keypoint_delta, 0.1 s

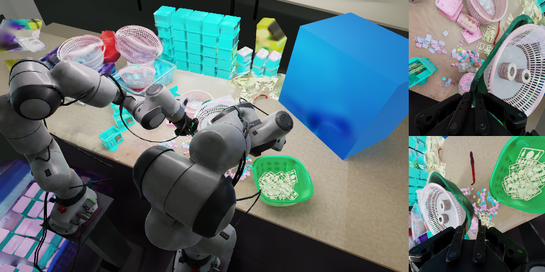R 186 855 683, -19 89 42, 34 46 -82, 30. L -53 912 798, 40 91 14, 85 -42 31, 7. Camera 1117, 0 76 65, 100 0 0

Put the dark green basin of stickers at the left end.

R535489447513505501512506485 L439500524492503502503497505
